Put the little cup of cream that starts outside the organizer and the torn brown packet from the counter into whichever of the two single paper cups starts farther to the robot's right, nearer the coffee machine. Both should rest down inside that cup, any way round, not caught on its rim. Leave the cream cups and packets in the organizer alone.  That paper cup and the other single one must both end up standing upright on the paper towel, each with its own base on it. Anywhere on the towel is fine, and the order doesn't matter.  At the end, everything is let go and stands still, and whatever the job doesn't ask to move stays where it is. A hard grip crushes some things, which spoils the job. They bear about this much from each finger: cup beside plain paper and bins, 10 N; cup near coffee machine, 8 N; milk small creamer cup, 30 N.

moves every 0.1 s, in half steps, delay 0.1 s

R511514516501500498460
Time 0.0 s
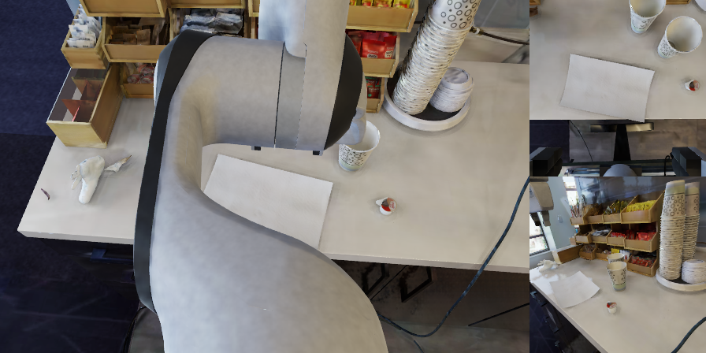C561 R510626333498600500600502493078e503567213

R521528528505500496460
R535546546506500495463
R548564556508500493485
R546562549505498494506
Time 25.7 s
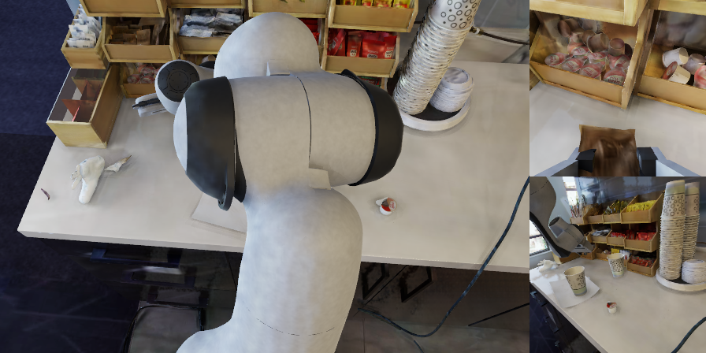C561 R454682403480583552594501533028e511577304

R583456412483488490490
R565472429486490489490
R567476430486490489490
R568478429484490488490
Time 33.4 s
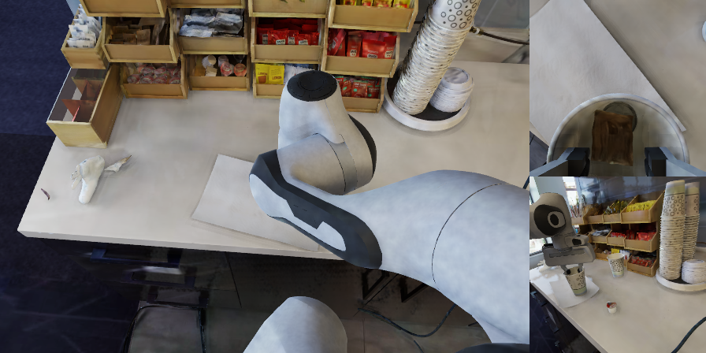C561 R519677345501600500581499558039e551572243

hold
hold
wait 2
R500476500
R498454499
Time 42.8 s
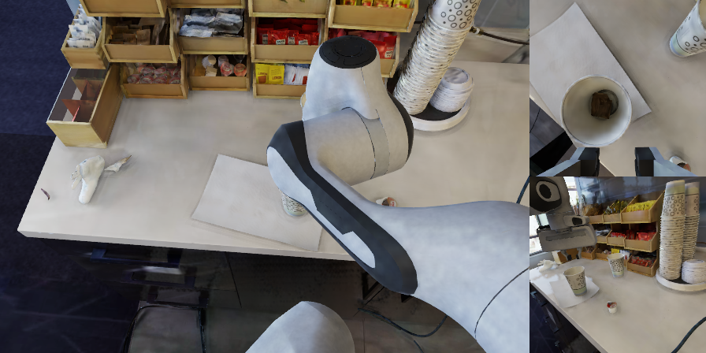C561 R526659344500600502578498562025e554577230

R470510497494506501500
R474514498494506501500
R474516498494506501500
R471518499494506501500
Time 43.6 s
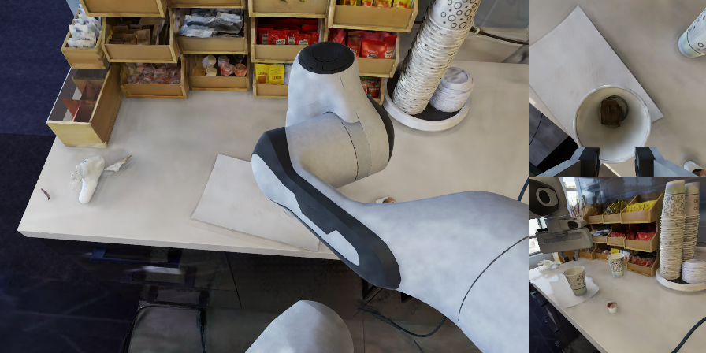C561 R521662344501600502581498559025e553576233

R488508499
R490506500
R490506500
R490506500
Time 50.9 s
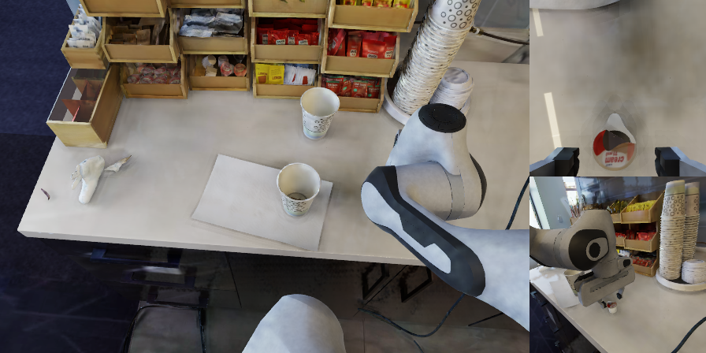C561 R570694344501600500524500597054e568589239

R497522498500494500500
R498520499
R500518500
R501512498
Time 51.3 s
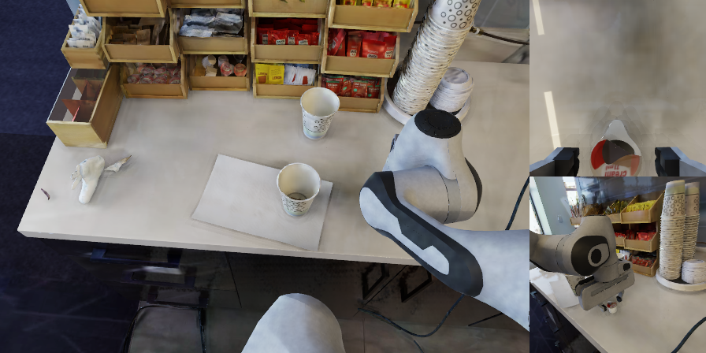C561 R570697344501600500523500597054e569589240

R500506500
hold
hold
hold
R501500498500498500471
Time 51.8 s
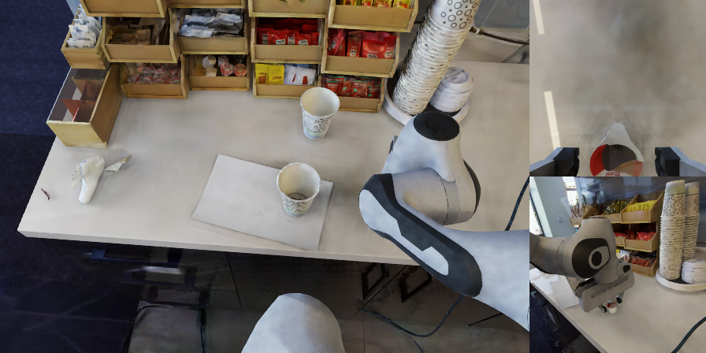C561 R570698344501600500522500597054e569590240

R501500498500498500471
R501500498500498500485
hold
hold
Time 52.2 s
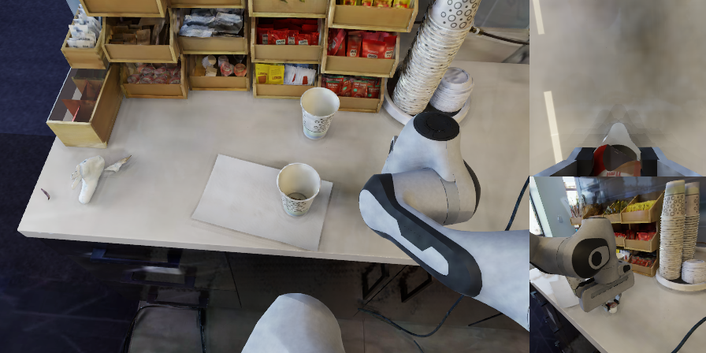C561 R570698344501600500522500597029e569590240

hold
R501490498499498502506
R501480498
R501464498
R501452498
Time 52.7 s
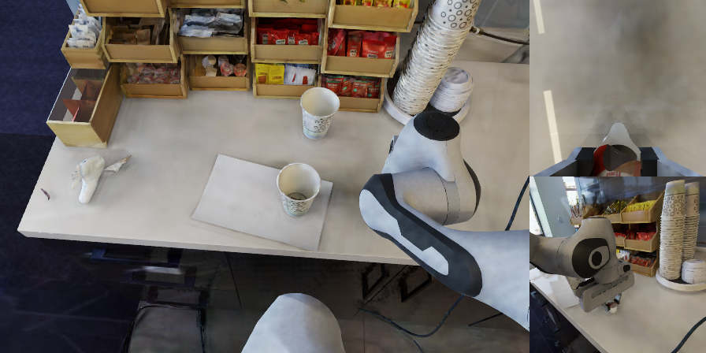C561 R570697344501600501521499598029e569589240

R499456494
R500470490
R498482489
R497488488494502501500
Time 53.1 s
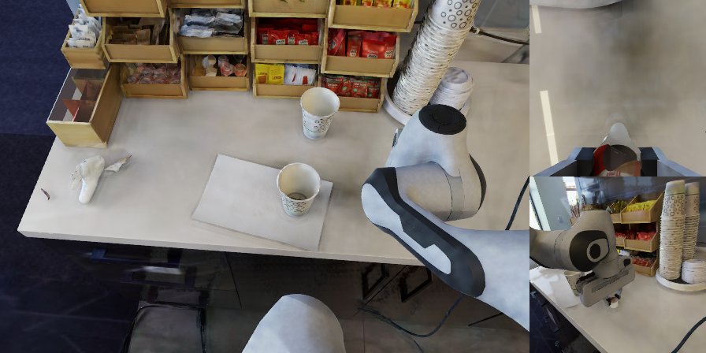C561 R570693345501600503521497598029e568589238

R495488486494502501500
R495488486494502501500
R497490488
R498494489
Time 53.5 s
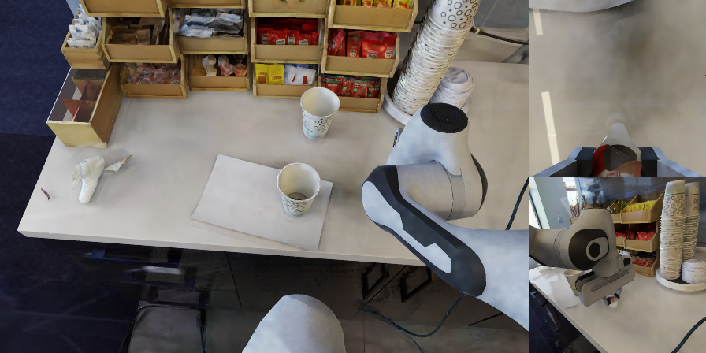C561 R570692345500600501522499598029e567588238

R499498492
R498500496
hold
hold
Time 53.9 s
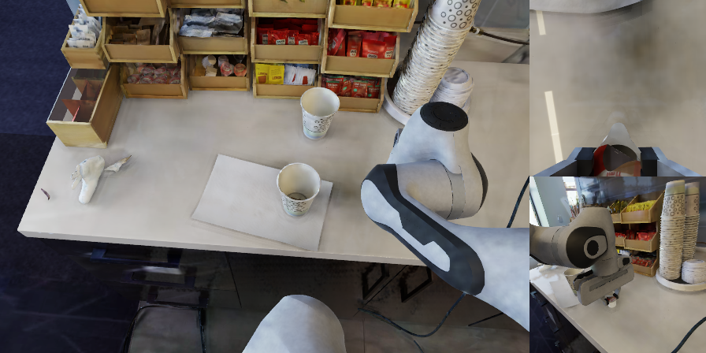C561 R570692344501600500522500598029e566587238

hold
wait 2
R489476502502506501500
R479450502502512501500
R454426501500522500500
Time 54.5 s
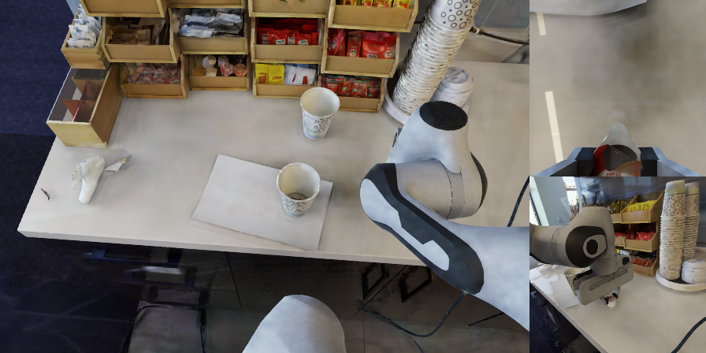C561 R569689344500600500523500597029e565585237

R438412496498528499500
R415410494498534496500
R403412493498538496500
R394418491496540495500
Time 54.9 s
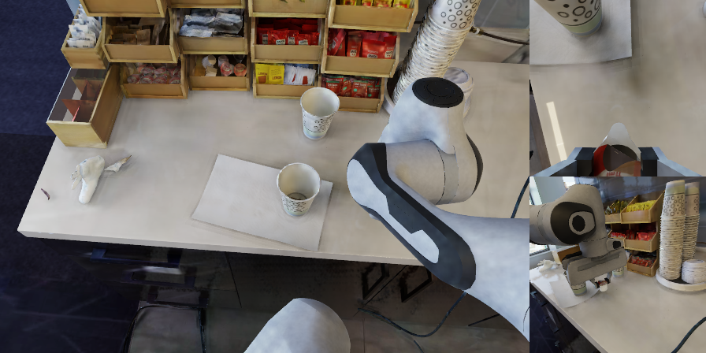C561 R557675345499600501535500594029e559581233

R392422492498540496500
R400434493498538496500
R409444495500536497500
R428456496500530497500
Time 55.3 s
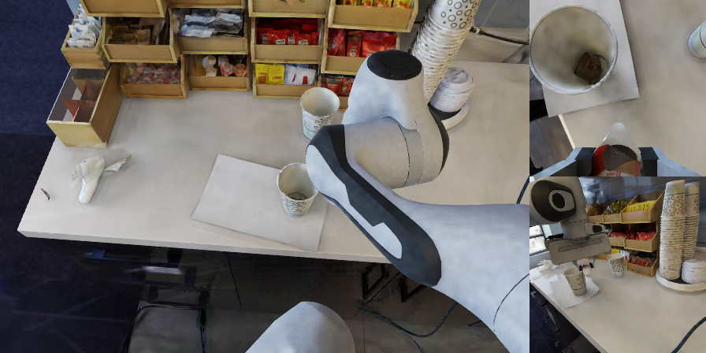C561 R540665344500600500550500587029e554577231

R431464496501530498500
R437468498501528498500
R446472499501524498500
R453484500501522498500
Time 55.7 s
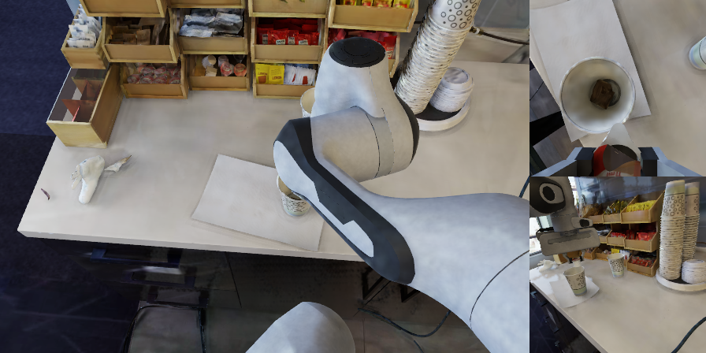C561 R528661344500600499559501581029e551575232

R459492502501520498500
R463498503503518500500
R468498506503516500500
R478496509503512500500
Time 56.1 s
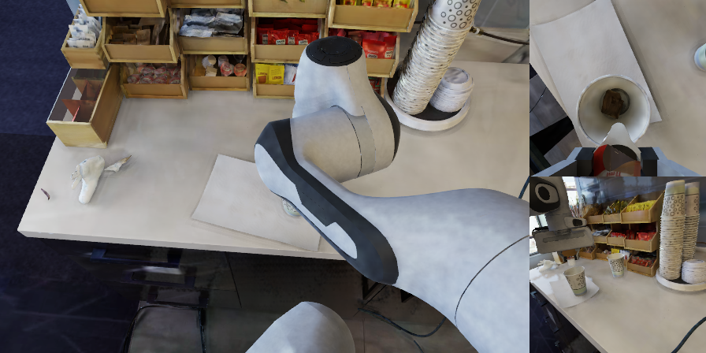C561 R523661342501600498564501577029e551574232

R486500512504512501500
R490504513504510501500
R490508513504510501500
R490512513504510501500
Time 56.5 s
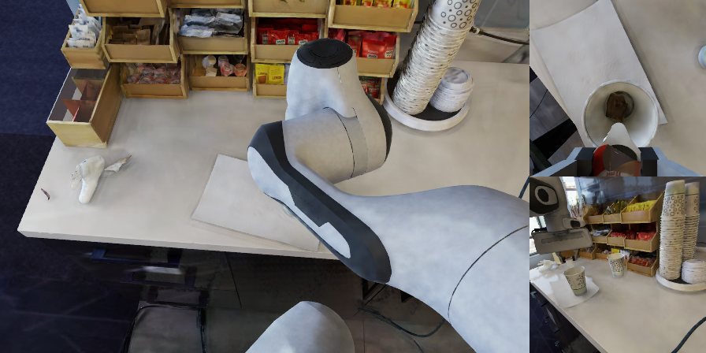C561 R521662342501600498566501575029e550574233

R492514514504512501500
R494512515504510501500
R496506515504508501500
R498502516504508501500
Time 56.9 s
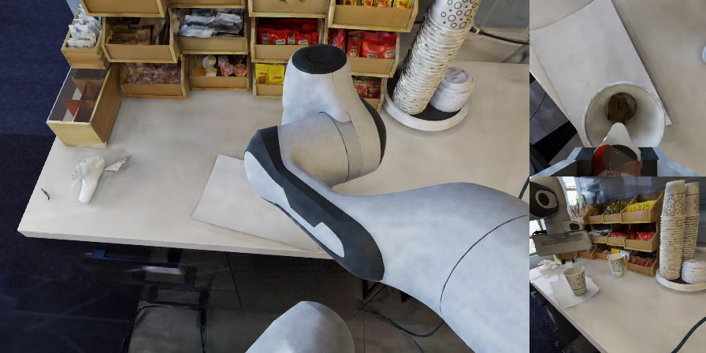C561 R520664342501600497568501574029e549573234

R498498516506506502500
R498496516506506502500
R499496514506506502500
R500496513504506501500
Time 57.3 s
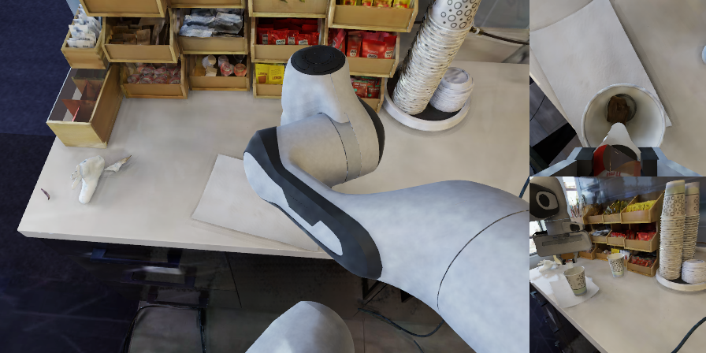C561 R519664343500600498569501572029e549572235

R503496510
R504494508
R505494506
R505496504
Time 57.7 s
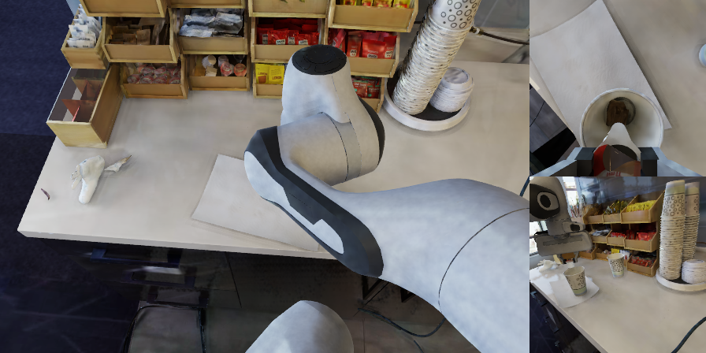C561 R519664344500600499570501571029e549573235

R504498501
hold
hold
hold
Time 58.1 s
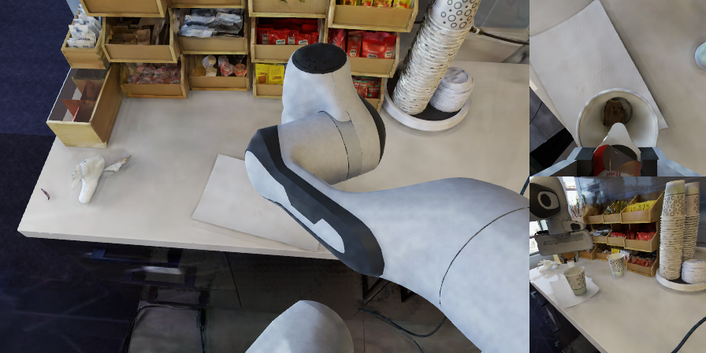C561 R520664344501600500570500571029e550573236

hold
R497514500
R495530504
R494528505
R493536502
R494538501
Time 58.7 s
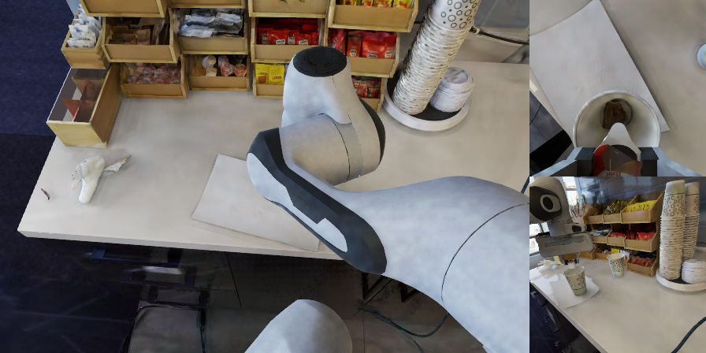C561 R519666345500600500570501571029e550573237

R498540499
R498538499
R500534500
R500530500
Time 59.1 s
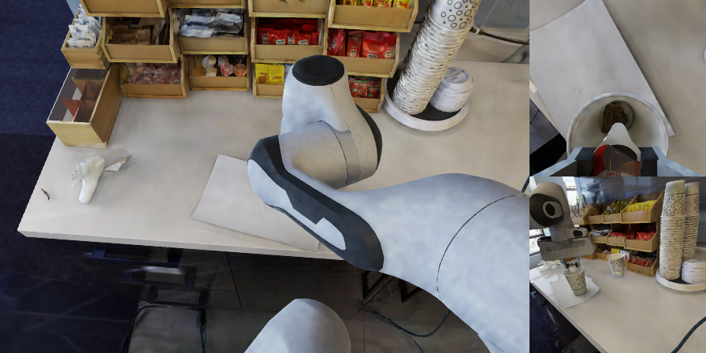C561 R519670345499600500570501571029e550572239

R500530500
R498530499
R498526499
R498520499
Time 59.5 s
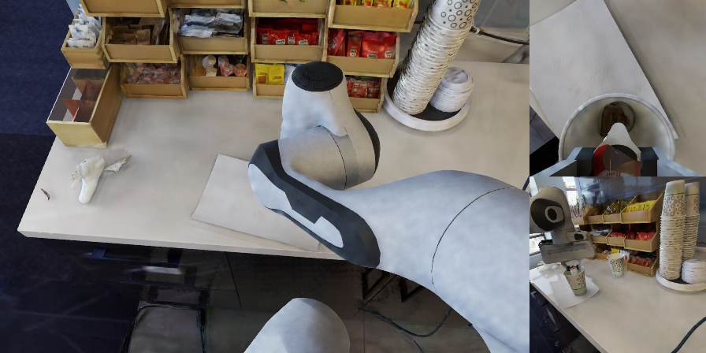C561 R519673345499600500570501571029e550572241

R500514497
R501512498
R501510498
R501510498
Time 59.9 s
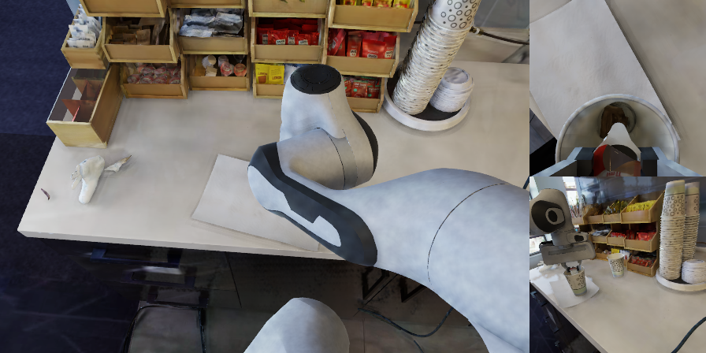C561 R519674345500600500570500571029e549571242

R501506498
R501504498
hold
hold
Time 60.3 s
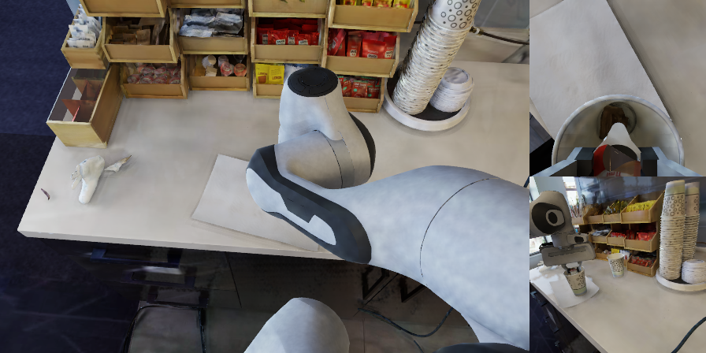C561 R519675345501600499570500571029e548570243

hold
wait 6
R498498499502498501514
R498498499502498501510
R498498499500498500507
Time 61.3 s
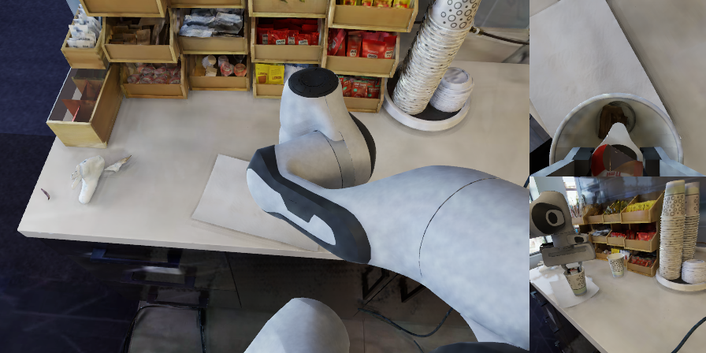C561 R519675345501600500570500571041e547570243

hold
hold
hold
hold
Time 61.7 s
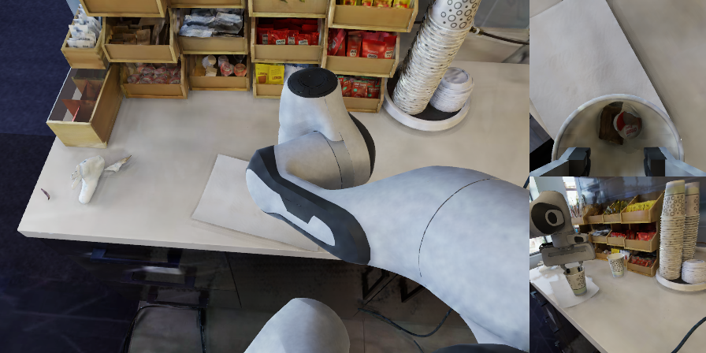C561 R519675345501600500570499571038e547570242

hold
R502478501500500500500
R502456501502502501500
R504446528506510502500
R507442558509520504500
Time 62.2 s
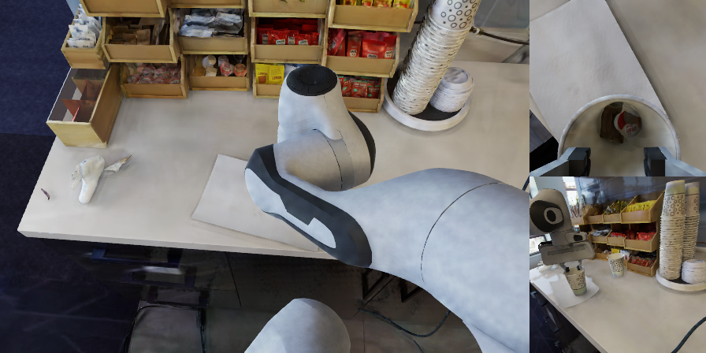C561 R519672345501600502570498571038e548571241

R506456559508522506500
R505470574506526505500
R500482587508530506500
R500490600509532504500
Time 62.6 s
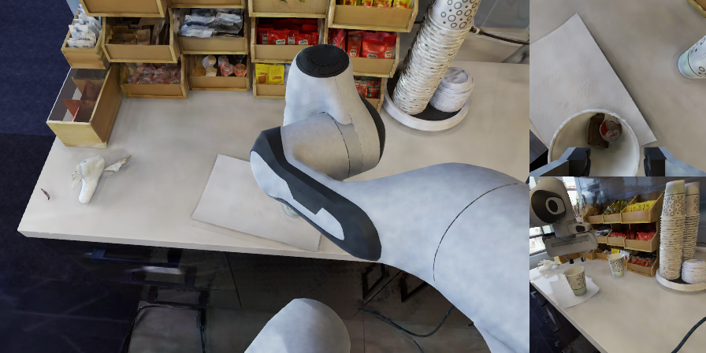C561 R520665354498600509577496564038e548571243

R504498612510534503500
R507500618513534500500
R508502613511534498500
R510504614511534496500
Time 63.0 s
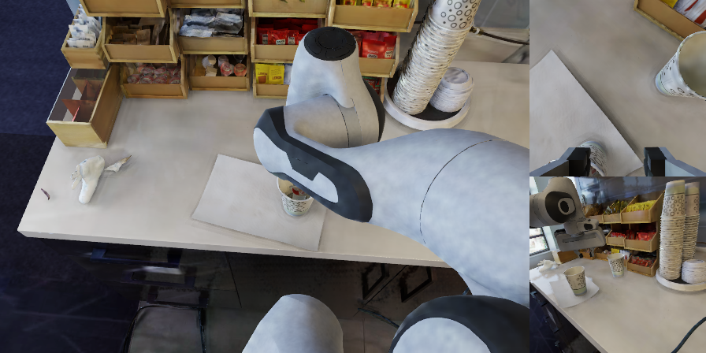C561 R520665367495599516585495553038e545568253

R510504610512534494500
R512502598510530493500
R510500587509528492500
R511498576509524492500
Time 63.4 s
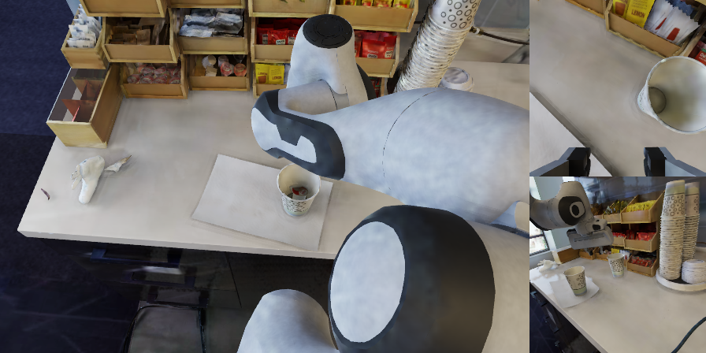C561 R521667379497598521591494542038e539566264

R510496567508522493500
R510494557508520493500
R508492543506516495500
R505492536506514495500
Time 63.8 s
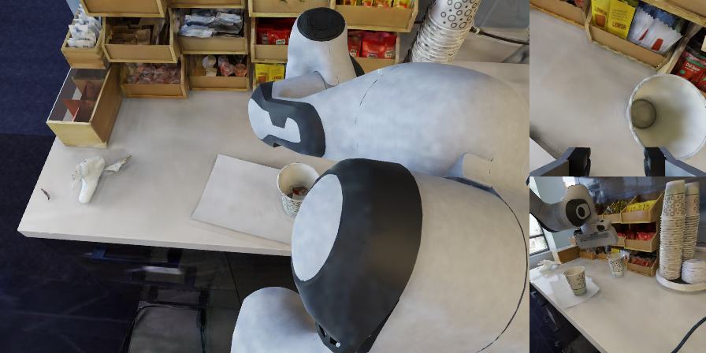C561 R522668386500597524593491535038e535565271

R505494534505514496500
R505496531507514498500
R503496532507514498500
R505496531508512496500
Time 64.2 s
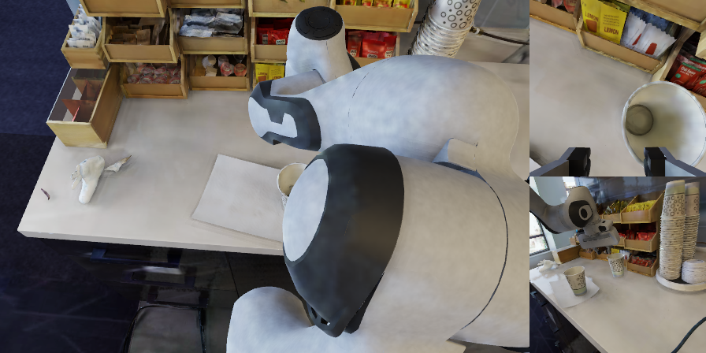C561 R522669389501597525594491531038e534566274

R506494529506510495500
R505492524505508494500
R506488519504508495500
R505488516504506495500
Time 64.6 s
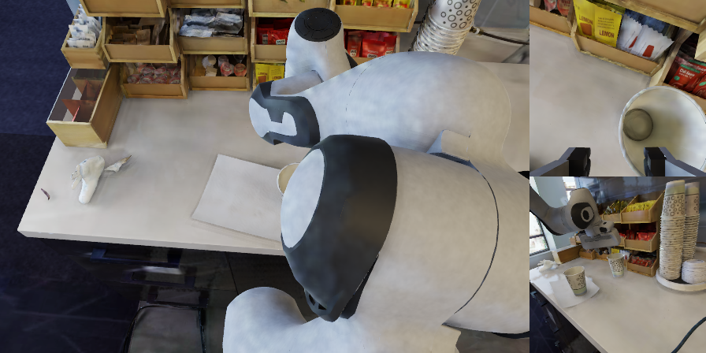C561 R522670391501597526595491529038e533566275

R504488515504506495500
R505488514504506495500
R503488512504504495500
R502490507
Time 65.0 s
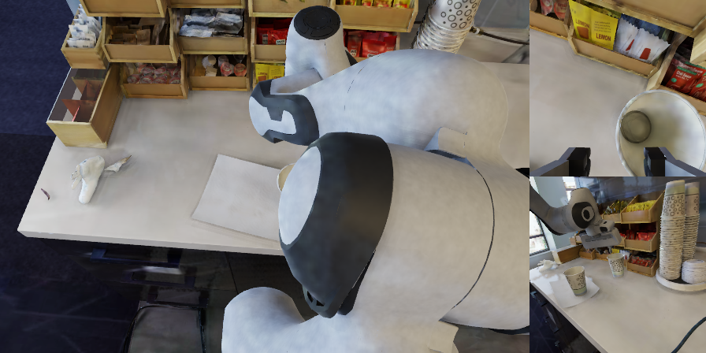C561 R522669392503596527596490527038e532566276

R502494504
hold
hold
hold
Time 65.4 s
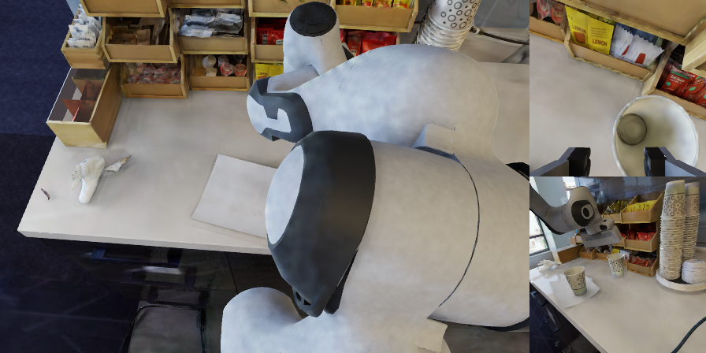C561 R523668393505596528596488527038e531566276

R500504497
R500504497
R498504499
R498504499
R498504499
R498504499
R500518500499500502488
R500534503499500502488
R500532503500500503495
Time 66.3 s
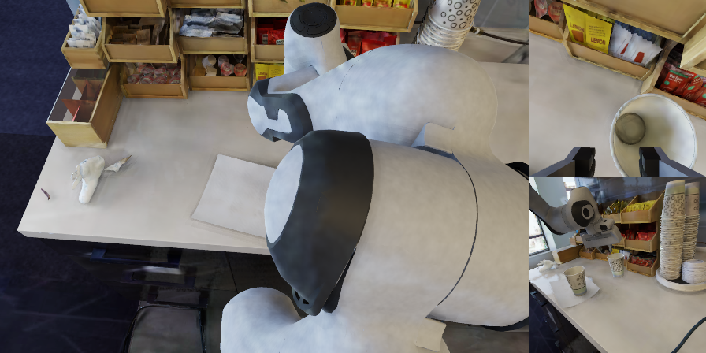C561 R524670393506596528595487527018e531566277

R497536508500500503508
R496534509
R496532512
R496526512
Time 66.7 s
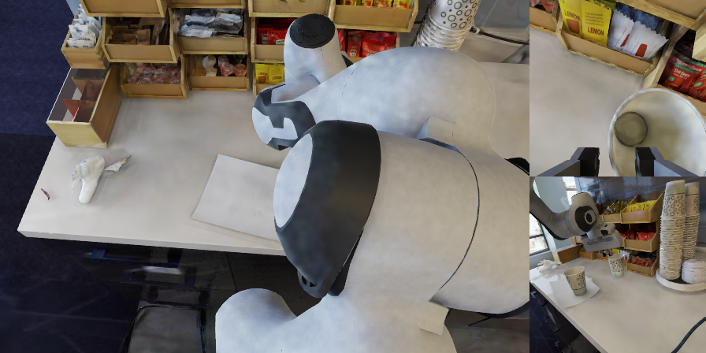C561 R524675393506596528595486527025e533567279

R496522515
R500518517
R500518517
R501518518
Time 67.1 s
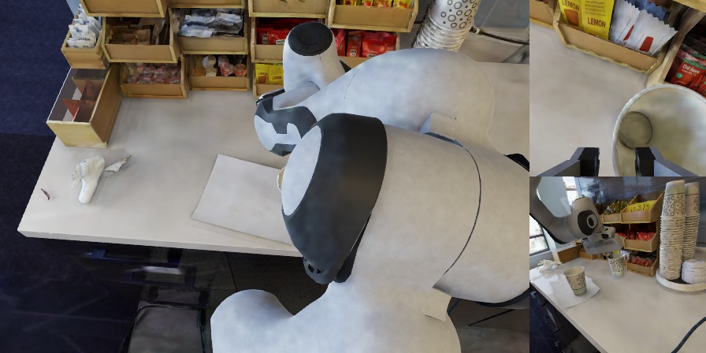C561 R523678393506596528595486527025e534569282

R500514517
R498508516
R499504514
R499500514
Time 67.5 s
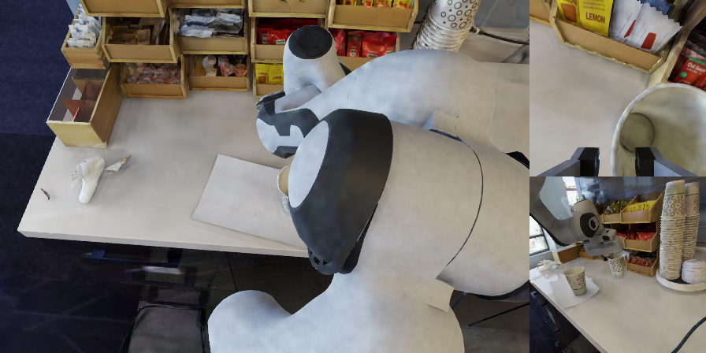C561 R523680393505596528595487527025e535570283

R500498513
R500500510
R500500507
hold
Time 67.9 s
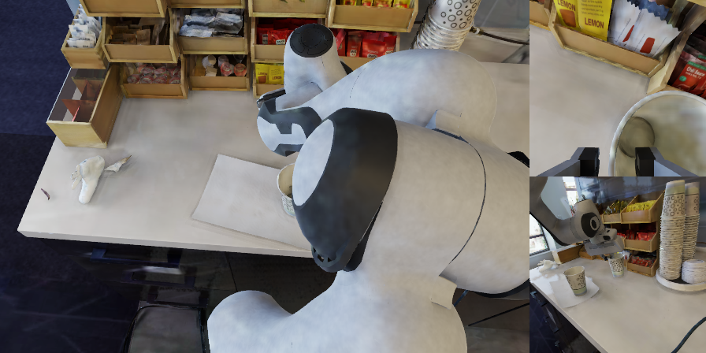C561 R523680395504596528596488527025e536571284

hold
hold
hold
hold
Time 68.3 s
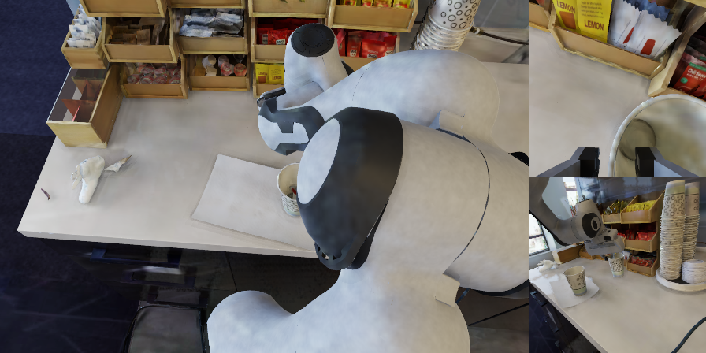C561 R523680395504596528596488527025e536571284

R501500498498500499481
R501500498498500499481
R501500498500500500492
R501498498500500500505
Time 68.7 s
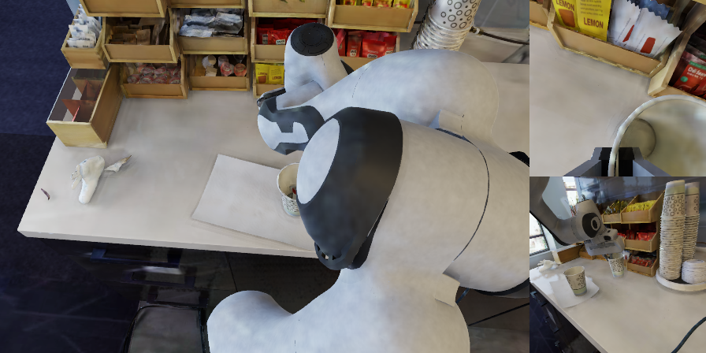C561 R523680395504596528596488527002e536571284

hold
hold
R501482498
R501466498
R500448497
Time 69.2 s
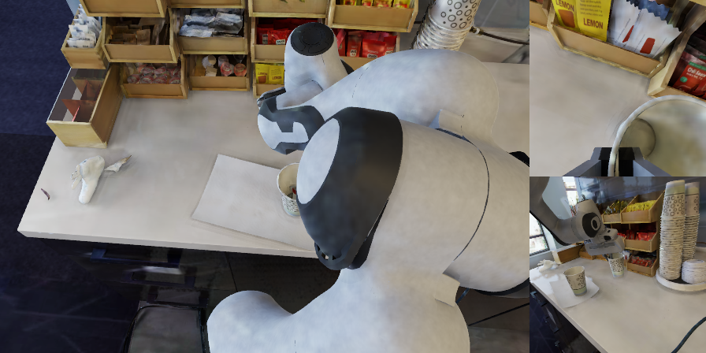C561 R523679396504596528596488526002e536571283

R501436496
R503448492
R503466490
R504484488
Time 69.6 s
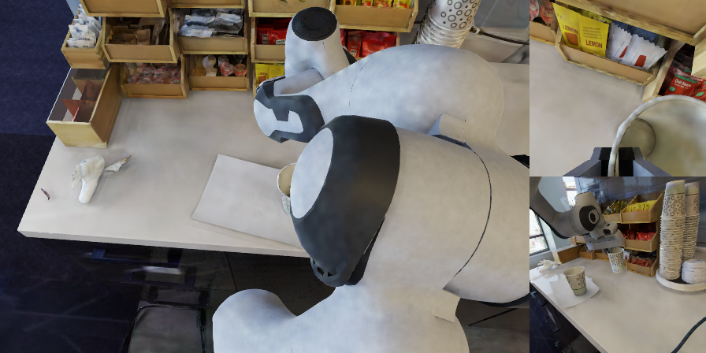C561 R523672397504596529596488525002e535569281

R502494487
R502496487
R502496487
R501498488
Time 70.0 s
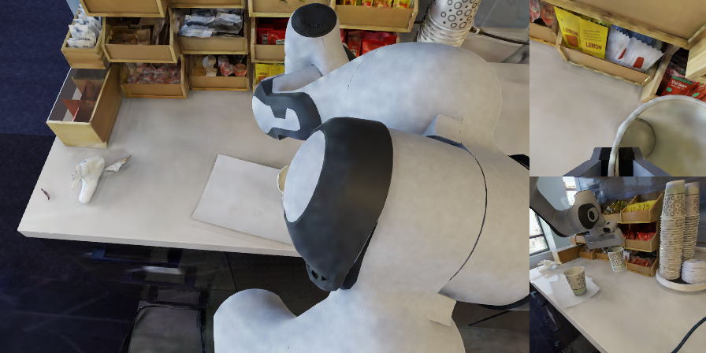C561 R523671396504596528596489526002e534568280

R500498490
R499500492
R499500494
hold
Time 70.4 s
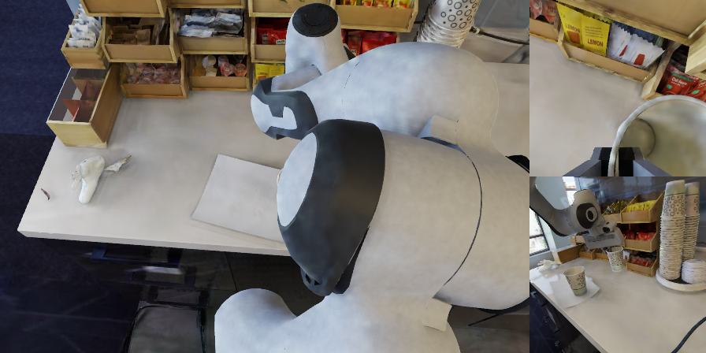C561 R523671395504596527596488527002e533567279

hold
hold
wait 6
R484496491502502501500
R471494479502506501500
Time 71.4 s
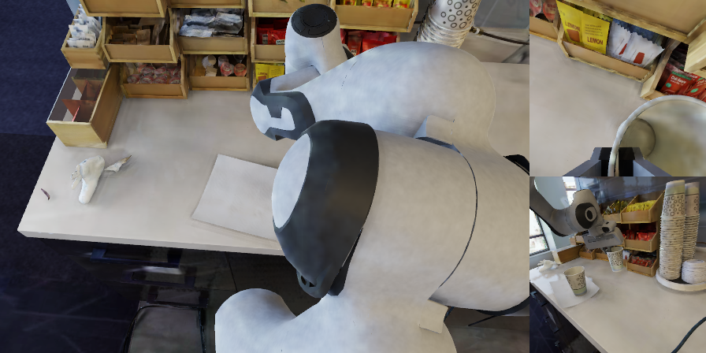C561 R523671395505596527596488526002e531567279

R451492459500510500500
R439492442500514497500
R454494448499514494500
R456496442500516490500
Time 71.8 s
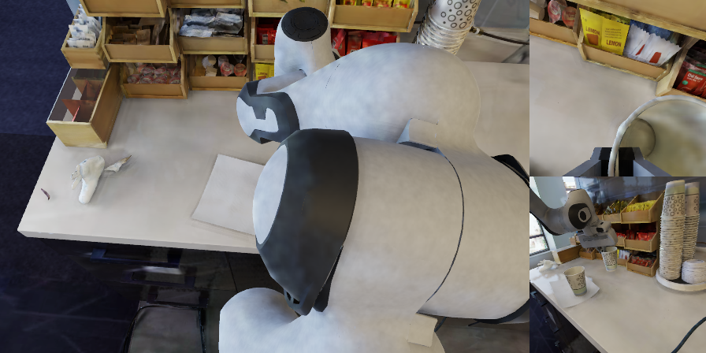C561 R514669390501596527597492524002e526564275

R465498447500516490500
R470500450500514490500
R468506449498514489500
R456506445499516494500
